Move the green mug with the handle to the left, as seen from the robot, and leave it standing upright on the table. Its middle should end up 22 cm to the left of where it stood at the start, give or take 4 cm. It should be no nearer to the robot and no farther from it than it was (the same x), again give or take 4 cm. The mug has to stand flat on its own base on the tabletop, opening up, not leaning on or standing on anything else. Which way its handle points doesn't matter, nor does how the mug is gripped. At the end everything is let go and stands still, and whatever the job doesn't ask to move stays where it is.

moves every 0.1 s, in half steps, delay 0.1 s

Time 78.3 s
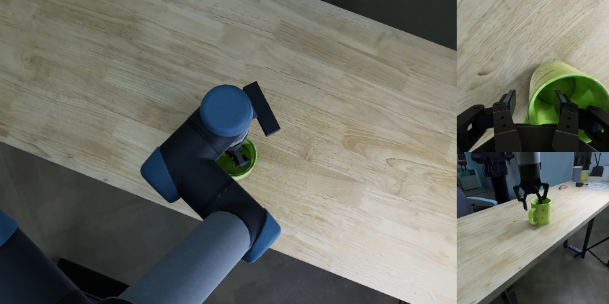C582 R502807300500600500544500410047

R500500500500500500480
R500500500500500500490
R500500500502500499481
R502500499502500499490
R500498500500500500481
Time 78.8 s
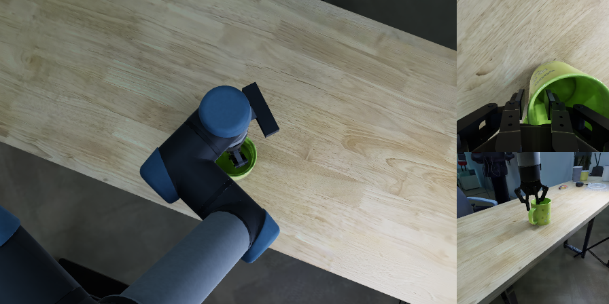C582 R501808300500600500544500410022

R503496501500500500489
R501496502500500500484
R503496501502500499492
R500496500500500500492
R502496499500500500492
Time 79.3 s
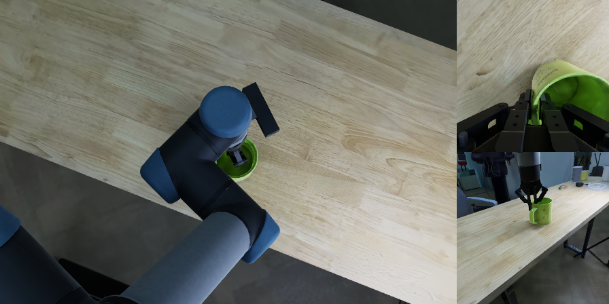C582 R501808300500600500544500410008

hold
R503496501
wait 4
R498482501
R496464501
R470440512
